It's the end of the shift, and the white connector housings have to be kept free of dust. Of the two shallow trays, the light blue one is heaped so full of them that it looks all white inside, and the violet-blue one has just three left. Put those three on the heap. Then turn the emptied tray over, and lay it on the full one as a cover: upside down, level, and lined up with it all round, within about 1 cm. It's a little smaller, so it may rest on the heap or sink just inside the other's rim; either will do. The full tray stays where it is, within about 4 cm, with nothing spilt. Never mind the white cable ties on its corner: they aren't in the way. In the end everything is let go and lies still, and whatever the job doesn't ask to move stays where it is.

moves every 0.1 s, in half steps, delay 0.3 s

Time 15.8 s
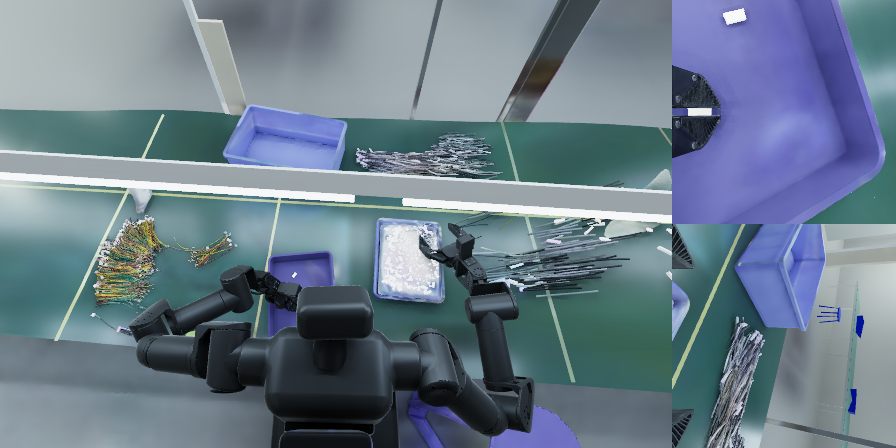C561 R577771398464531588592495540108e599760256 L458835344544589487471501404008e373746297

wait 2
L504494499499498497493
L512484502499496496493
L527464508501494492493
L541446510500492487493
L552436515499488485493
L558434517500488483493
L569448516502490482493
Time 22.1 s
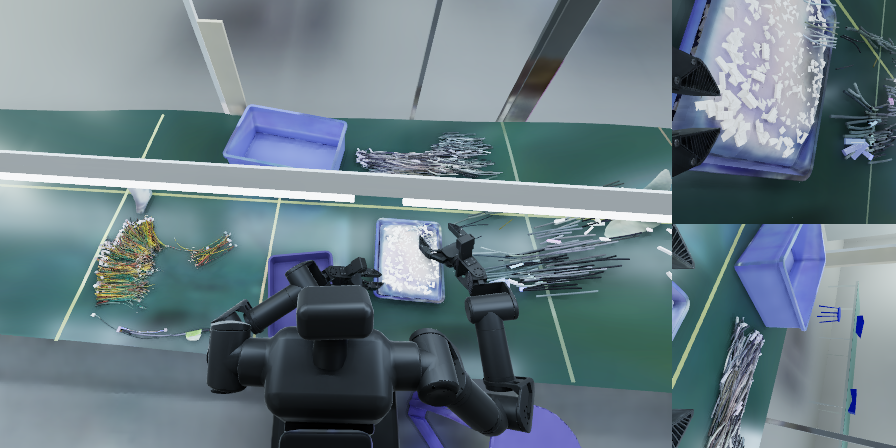C561 R577771398464531588592495540108e599760256 L533819366579560514518499402030e416775307

L442500501499502515500
L444498501499502515500
L435498498498504518500
L442500502499502515500
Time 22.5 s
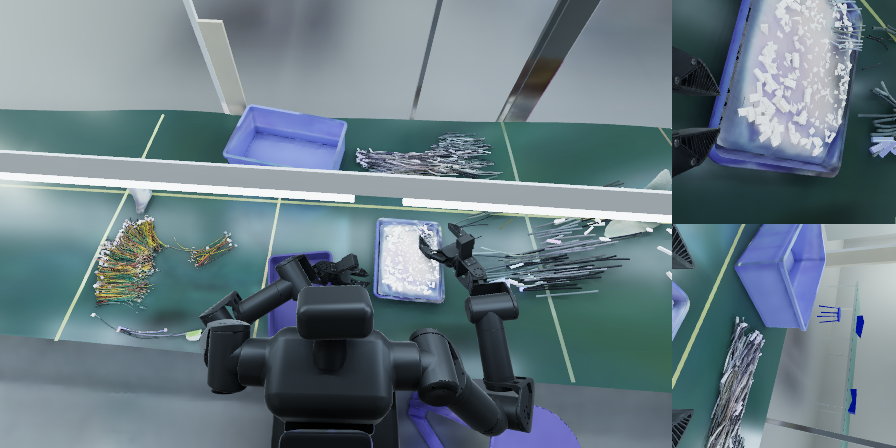C561 R577771398464531588592495540108e599760256 L522818366573568513517500401030e409771311

L444498501499502515500
L433502497498502518500
L444498501499502515500
L445500499497504514500
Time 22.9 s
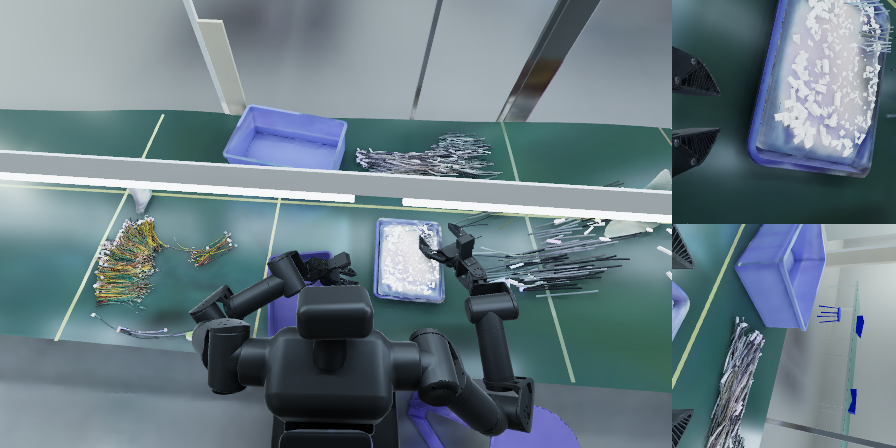C561 R577771398464531588592495540108e599760256 L510818365565576510515500401030e402767313

L433502497496504518500
L442500502499502515500
L444502501499502515500
L433510497498502518500
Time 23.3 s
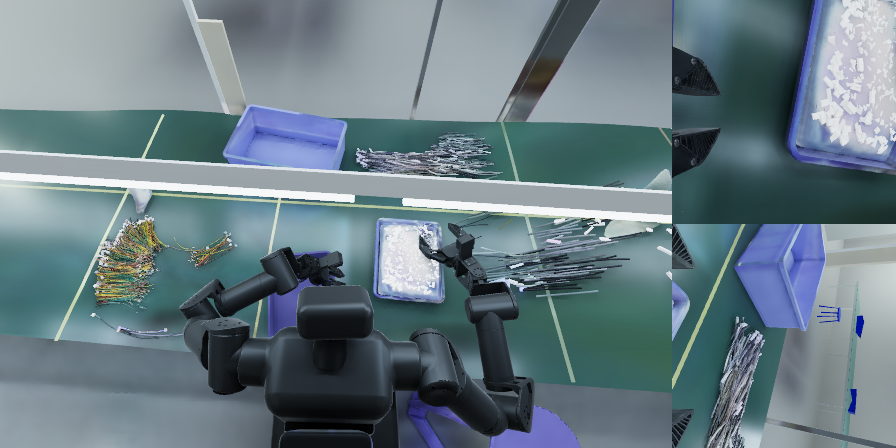C561 R577771398464531588592495540108e599760256 L497818365556583507512500401030e397762315

L446508502499502515500
L453518500500502513500
L451528499498502512500
L456528499498502510500
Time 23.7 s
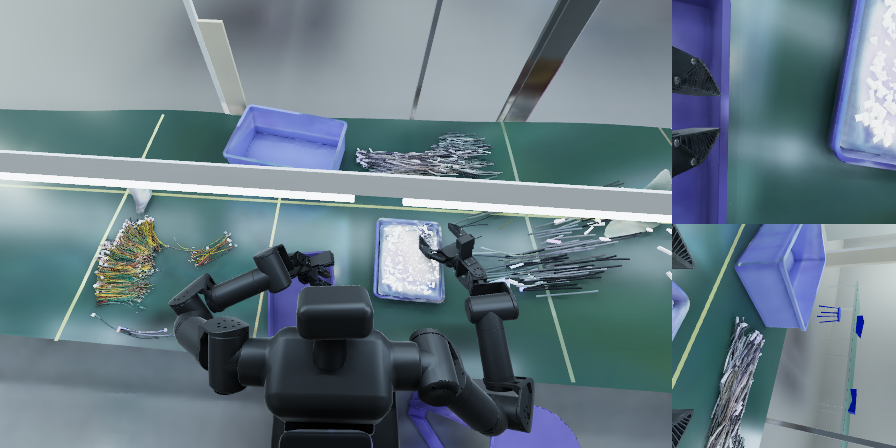C561 R577771398464531588592495540108e599760256 L485819365547588505511500401030e391756317

L465528502500500506500
L475528499498500506500
L479528499
L484520498499500504500
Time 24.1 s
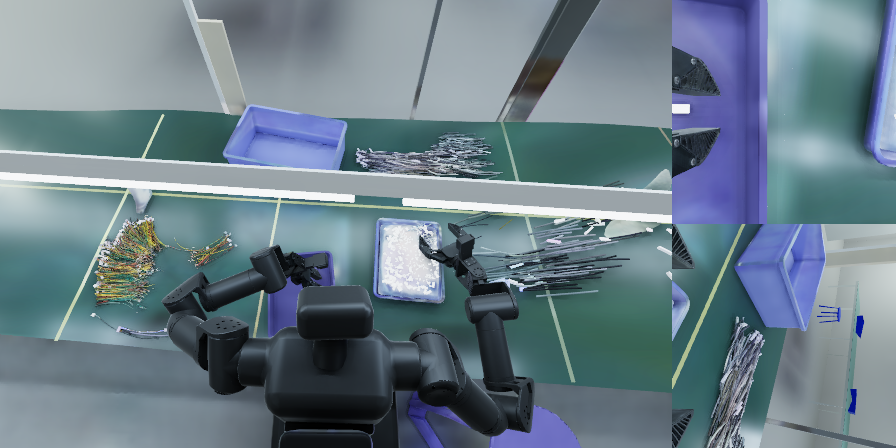C561 R577771398464531588592495540108e599760256 L478824365542591504509500400030e388753316

L483518500
L490514498
L490514498499500504500
L488516498
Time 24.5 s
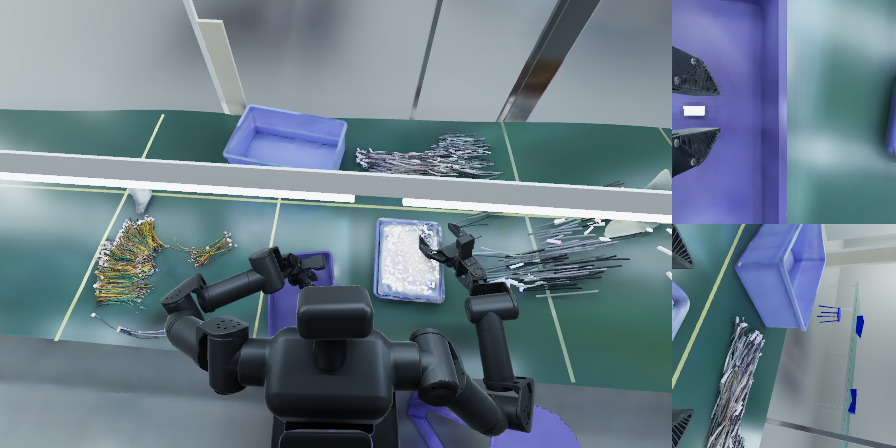C561 R577771398464531588592495540108e599760256 L474828365540592503509499400030e387753316

L489514500
L489512502
L492510499
L494506498
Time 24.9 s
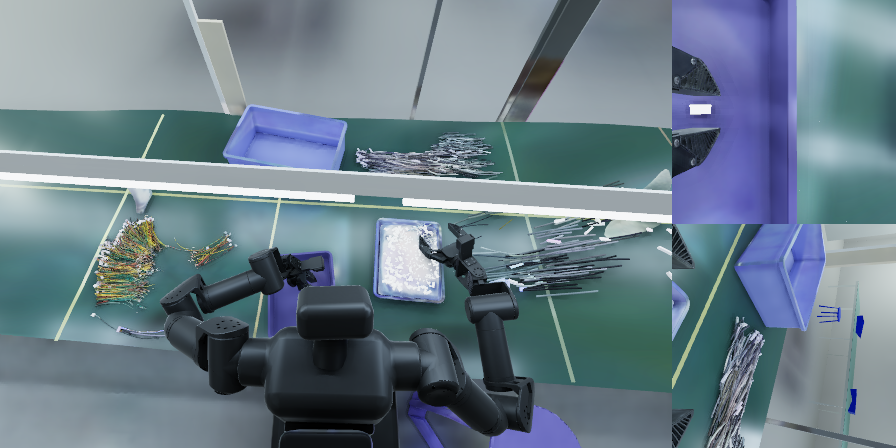C561 R577771398464531588592495540108e599760256 L473830364538592503509499400030e387753315

L496504499
L498504499
hold
hold
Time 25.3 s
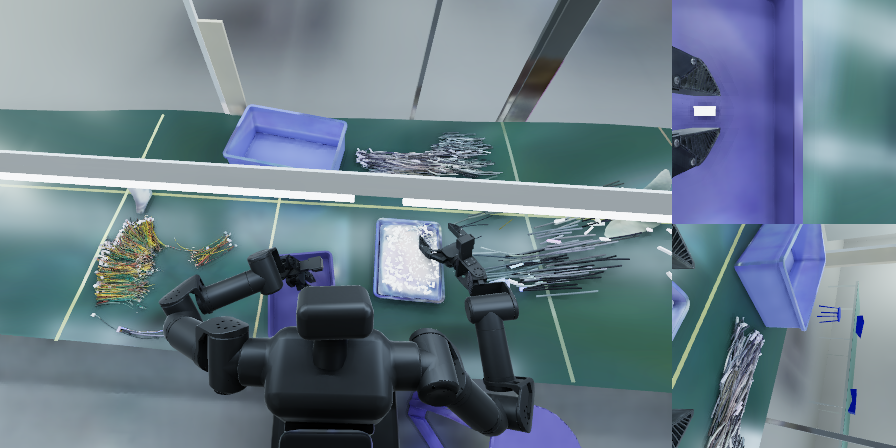C561 R577771398464531588592495540108e599760256 L472831364538592503509499400030e386753315

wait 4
L500508500
L500512500
L501514498
L503514499
L503512499
L503510499
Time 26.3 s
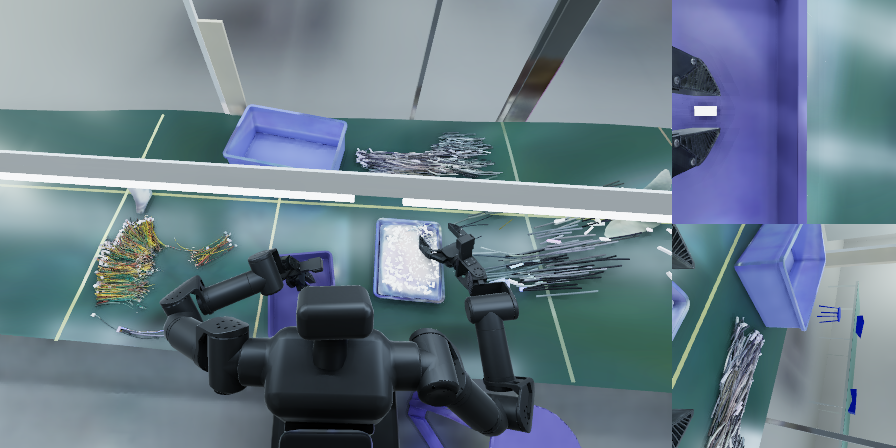C561 R577771398464531588592495540108e599760256 L472833364538592503509499400030e387753315

L500508500
L500504500501500503470
L500502500501500503470
L501500496498502499480
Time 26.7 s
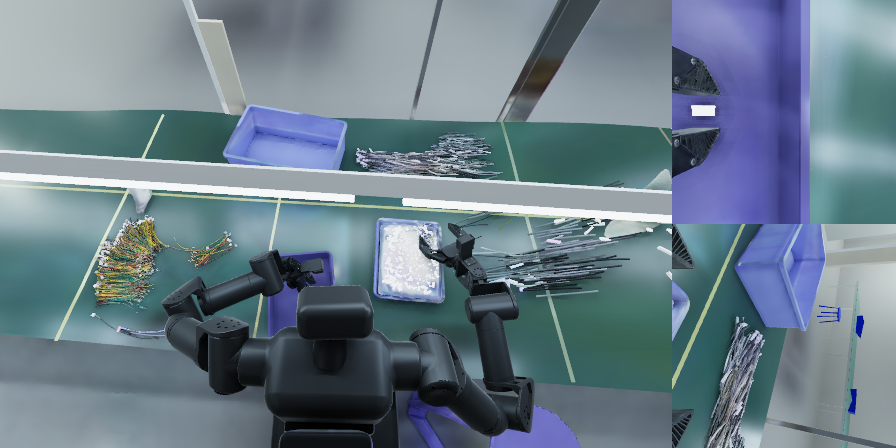C561 R577771398464531588592495540108e599760256 L472836364538592502509499400030e387754314

L501500498498500499493
L498500499500500500493
L498500499500500500493
hold
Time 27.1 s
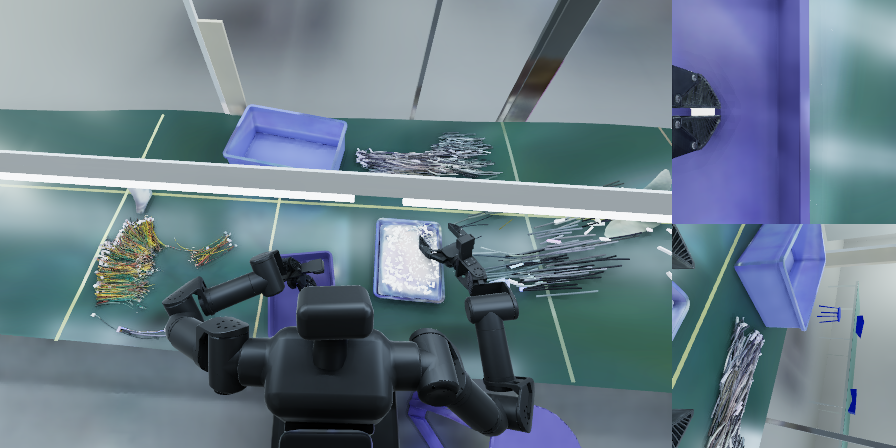C561 R577771398464531588592495540108e599760256 L472836364538593503509500400008e388754315

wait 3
L504490499501500498493
L510478502499498496493
L525454507502498488493
L535436510504498484493
L547432513504496482493
L557434514505496481493
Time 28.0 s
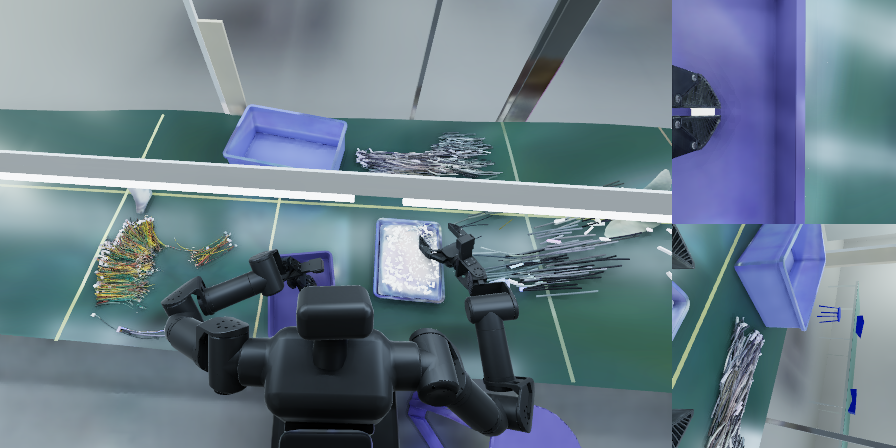C561 R577771398464531588592495540108e599760256 L474832364541591503510499400008e387754314

L567454514505496481493
L570474517504496482493
L556488510501498485493
L555494511501498485493
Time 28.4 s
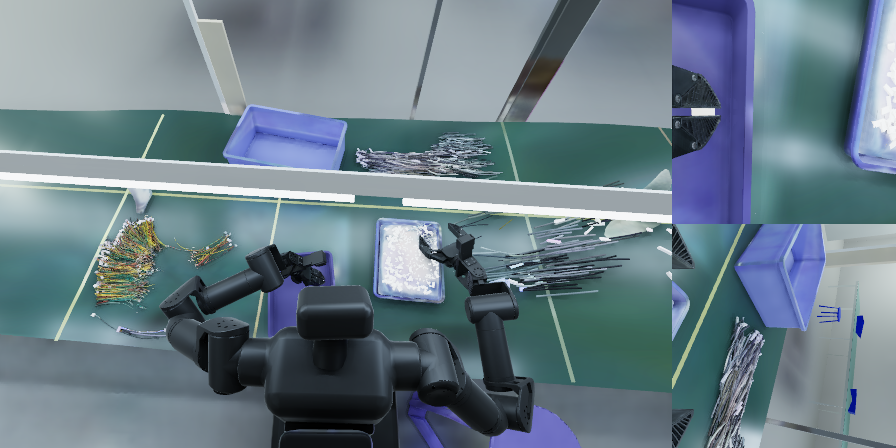C561 R577771398464531588592495540108e599760256 L485819367552585507512501401008e389756314

L565496515503496486493
L564498512503496486493
L563498514503498486493
L566498517501496485493
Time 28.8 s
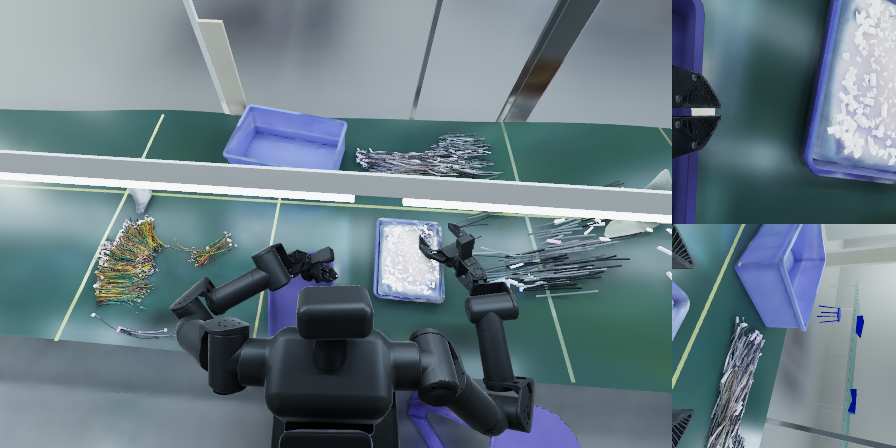C561 R577771398464531588592495540108e599760256 L497818369560580509514500401008e395761315

L561496513503496486493
L562498512503498486493
L569498516503498486493
L561498513502496488493
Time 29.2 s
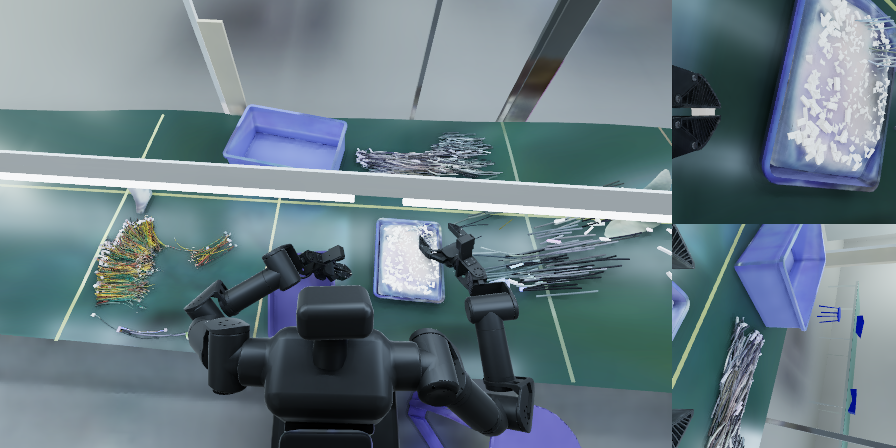C561 R577771398464531588592495540108e599760256 L510818372567573512516500401008e403766315

L562500512501496485493
L567500514502496484493
L558498515502498488493
L558502515502498488493
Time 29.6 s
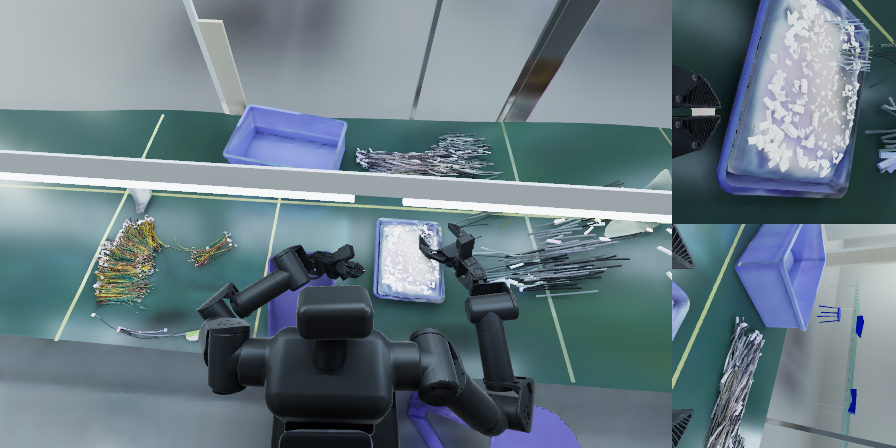C561 R577771398464531588592495540108e599760256 L523818374574566514518500402008e411770315

L562506516502496488493
L558510510502498490493
L546514508500500494493
L535514508
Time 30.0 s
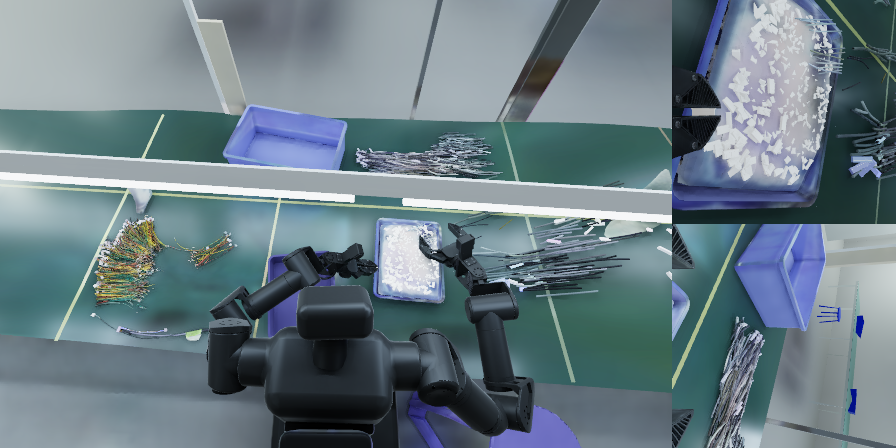C561 R577771398464531588592495540108e599760256 L536818378579559516521500402008e419773315

L528510510503498497493
L524506511
L518508504
L514504503e504494512
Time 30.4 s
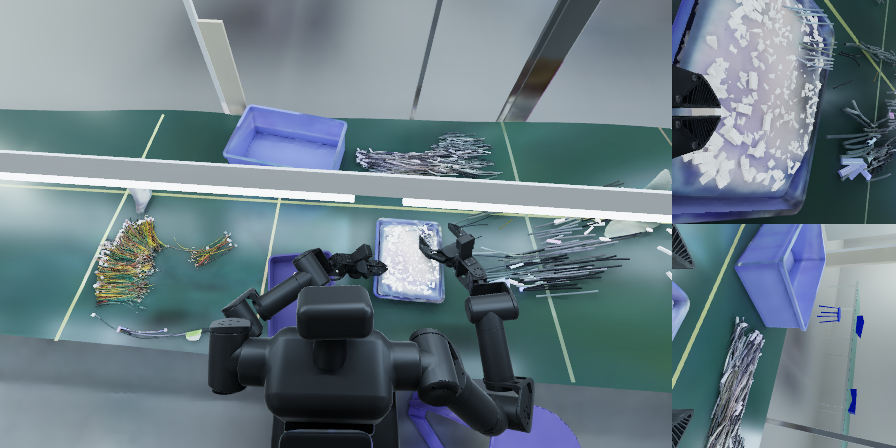C561 R577771398464531588592495540108e599760256 L543821379581556517521499402008e426774315

L512502507e501492515
L512504509501500498493
L512504507
L513504505
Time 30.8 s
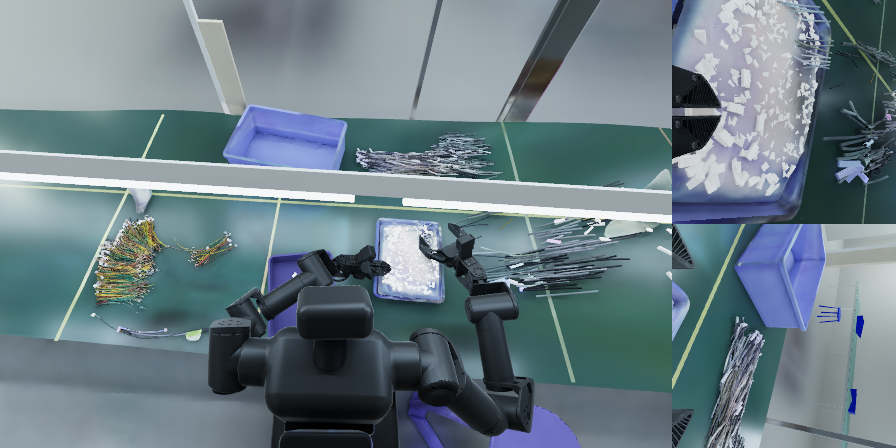C561 R577771398464531588592495540108e599760256 L546823379581556517521499402008e428774316

L509500503
L506496502503500499514e496492511
L503494503503500499514e494492511
L500496506502500501511
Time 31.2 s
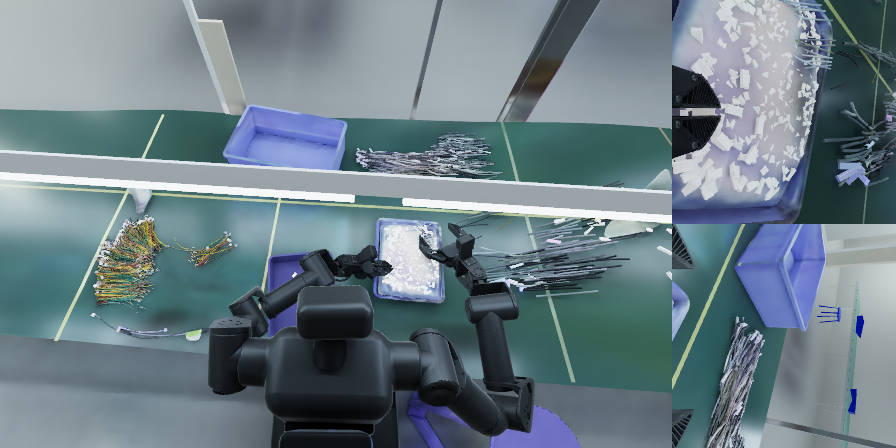C561 R577771398464531588592495540108e599760256 L548825379582555517521498402008e430773318

L502496505
L503496503
L501498503
hold
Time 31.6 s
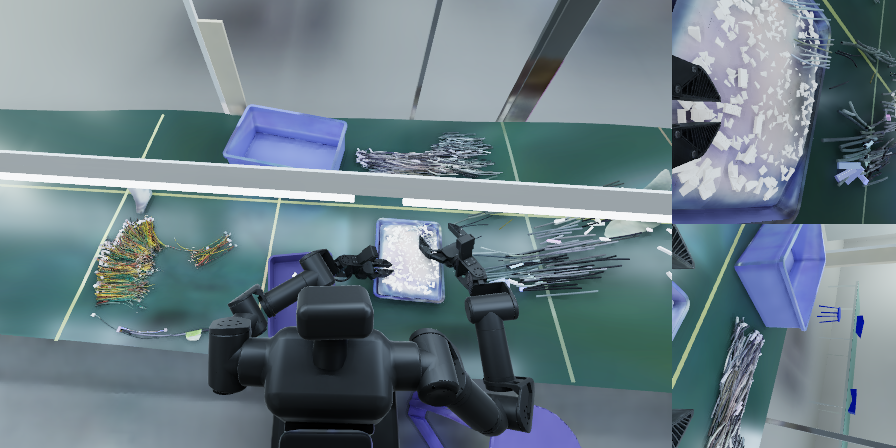C561 R577771398464531588592495540108e599760256 L548824380582555517521499402021e429772319

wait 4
L491492501499498502508
L483486500499496502508
L464474500497490503507
L446474496494486506500
L436476496494484506500
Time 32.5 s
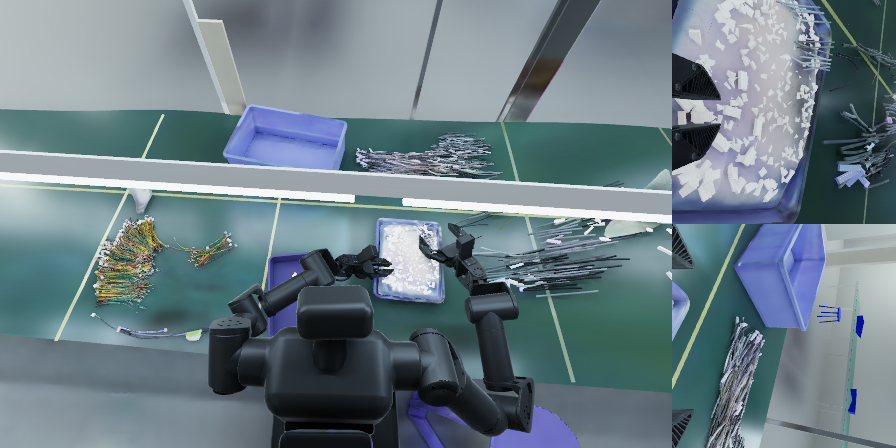C561 R577771398464531588592495540108e599760256 L547823381581555519523500403027e427772318

L432480495493484508500
L449488494495488507500e465496490
L451492495496488505500e466498488
L436500496495486507500
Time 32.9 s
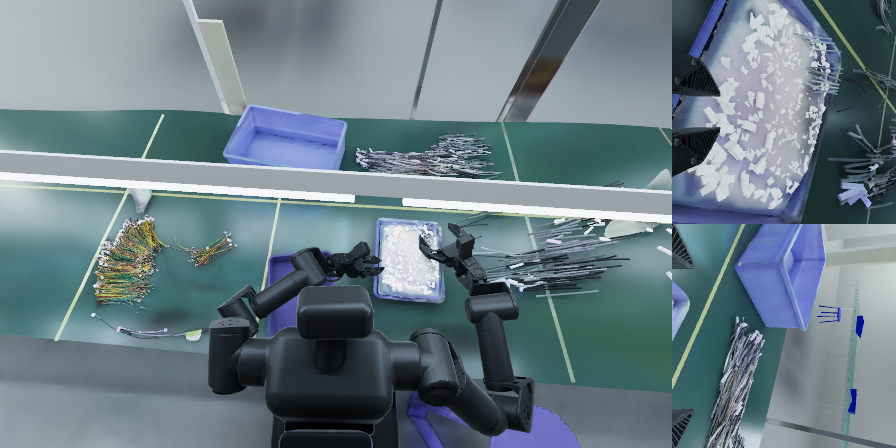C561 R577771398464531588592495540108e599760256 L534819380575561525534497406029e420773316

L444500497496488505500
L443502494494488506500
L434502493493486508500
L444500497495488507500
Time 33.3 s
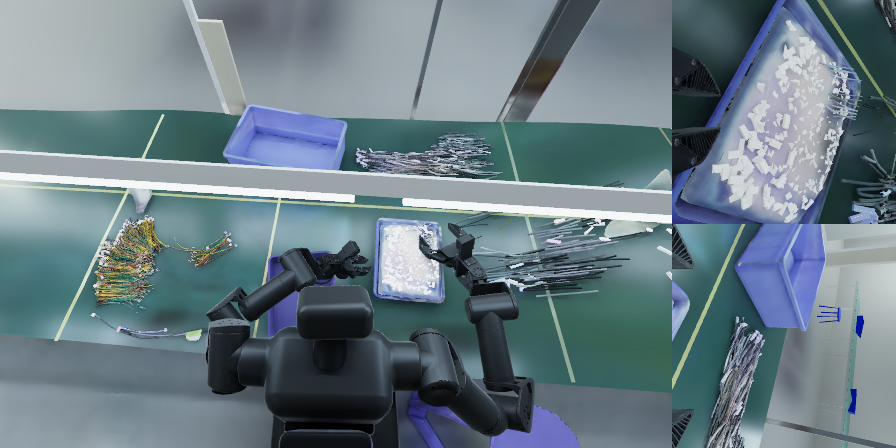C561 R577771398464531588592495540108e599760256 L523817381570565531543496410029e414772312

L444500495496488505500
L434502493494486506500
L441504494494488506500
L442500496495486507500
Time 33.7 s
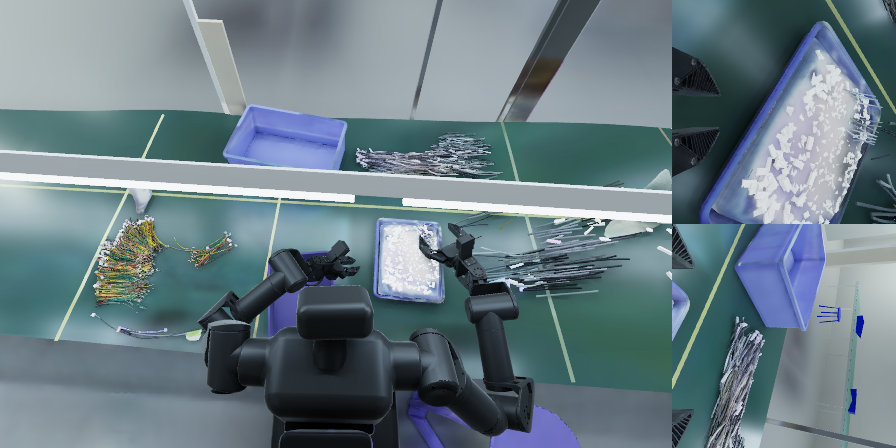C561 R577771398464531588592495540108e599760256 L511817380563569535552496414029e410773308

L434500495495484507500
L444500495494488504500
L443502494494488506500
L434502495495486509500
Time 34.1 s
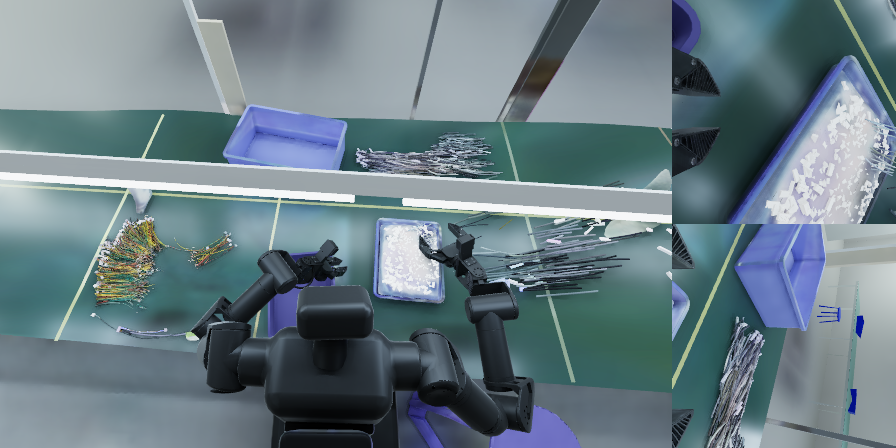C561 R577771398464531588592495540108e599760256 L497818380555574538561496421029e406773304

L444502497495488507500
L443502494494486506500
L434500493494484506500e480494484
L444500495496488505500e476490489
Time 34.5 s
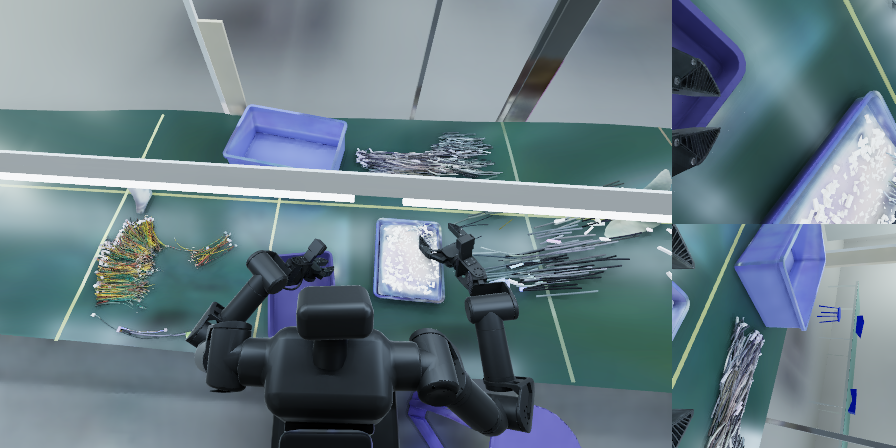C561 R577771398464531588592495540108e599760256 L485818380548578540568496427029e404773300

L438506501495488507500
L434512493494486506500
L448510496496488505500
L451522493496492505500e466482488
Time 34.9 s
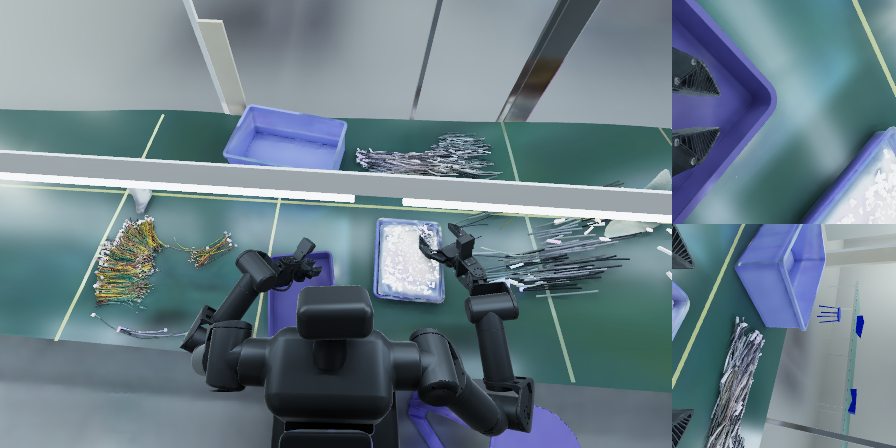C561 R577771398464531588592495540108e599760256 L473818380540582542575497434029e401773297

L451530493496492505500e455476490
L448534496495492507500
L469530493497496503500
L475528493
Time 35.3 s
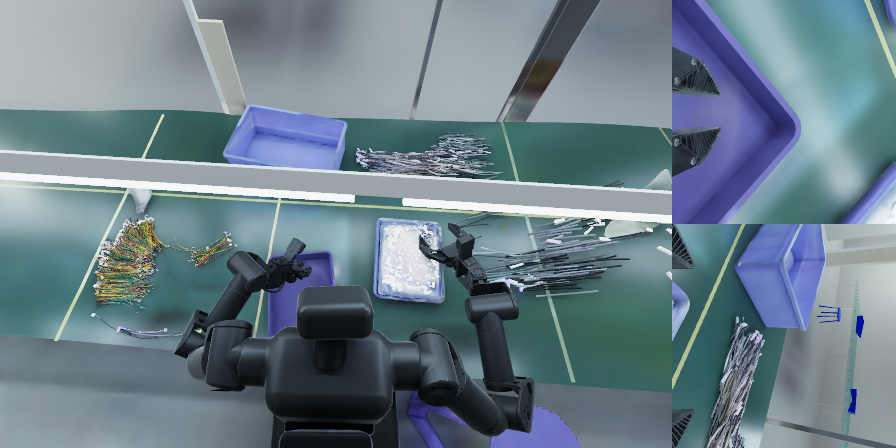C561 R577771398464531588592495540108e599760256 L462822380533584543580499440029e397771294

L477528492497498501500e472480496
L481522493e476480502
L485518495497498503500
L492512497
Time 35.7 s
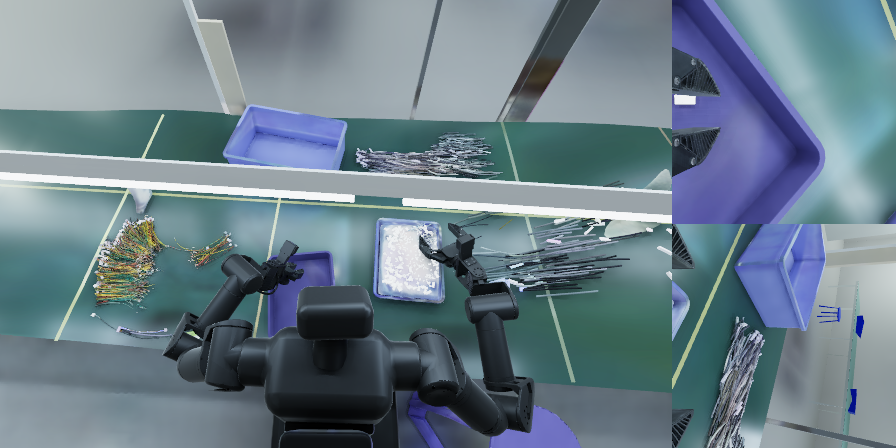C561 R577771398464531588592495540108e599760256 L456827379532585543582499442029e392768292

L495510496e486488503
L492510499e480484501
L485512499499498502500
L491510497
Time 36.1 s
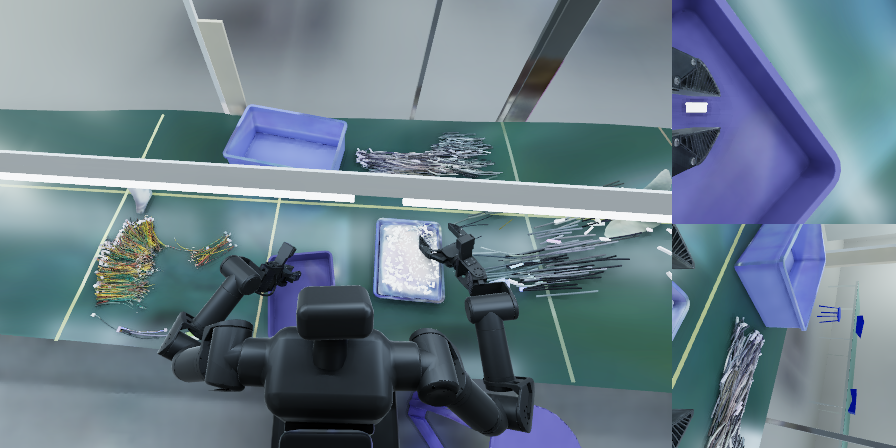C561 R577771398464531588592495540108e599760256 L454829379530585542582499443029e389766292

L495508496
L497504497
L499504496
L499504496
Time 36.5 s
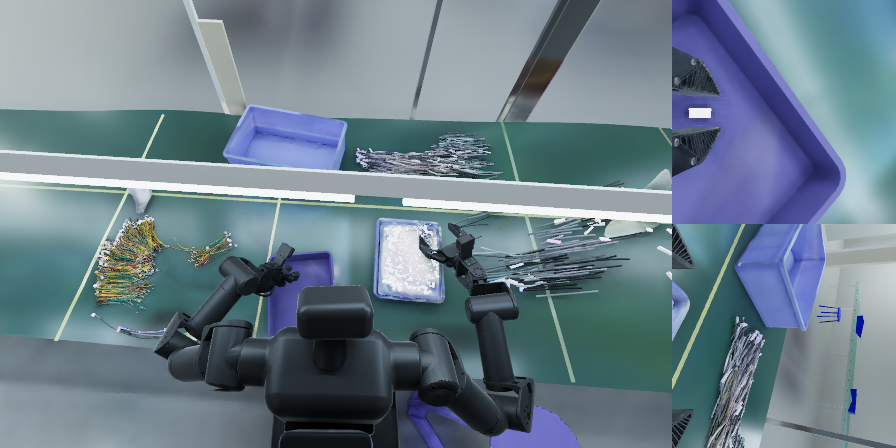C561 R577771398464531588592495540108e599760256 L452831379529586543583500444029e387764292

L499504496
L499504496
hold
hold
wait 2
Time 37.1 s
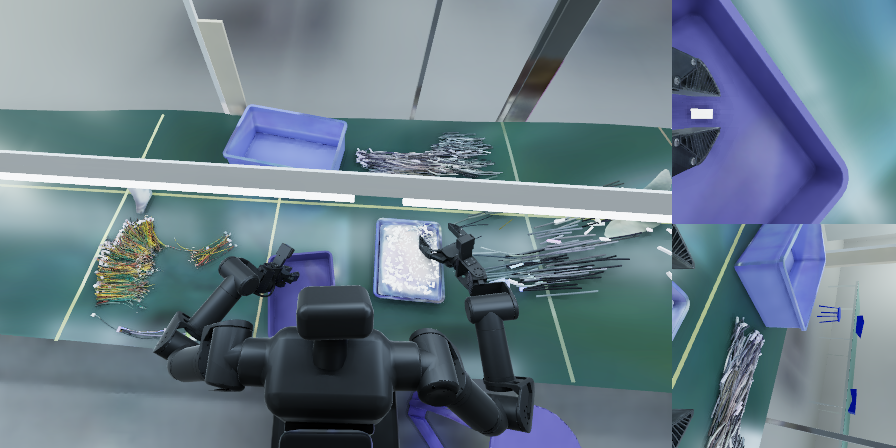C561 R577771398464531588592495540108e599760256 L452831379529586542583500444029e387764292

L500506500
L502512501
L503516499
L503516497
L503512497
L503510499
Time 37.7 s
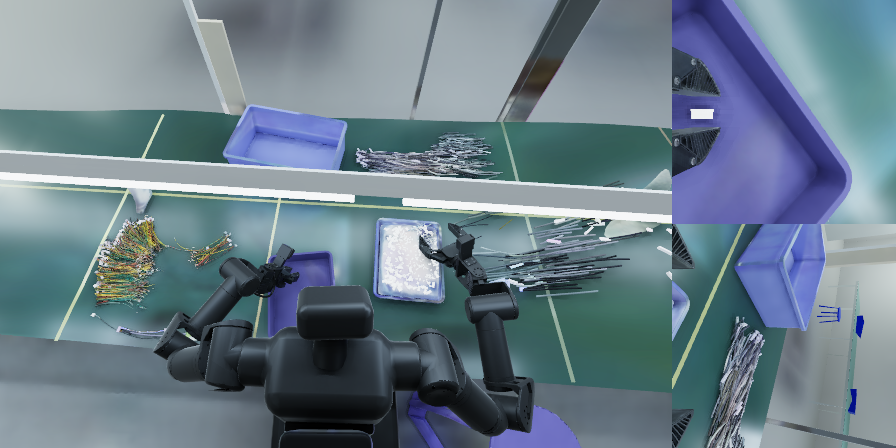C561 R577771398464531588592495540108e599760256 L452833379529586542583500444029e387764292

L502508501
L502504501500500500471
L502500501500500500471
L503500497498500499481
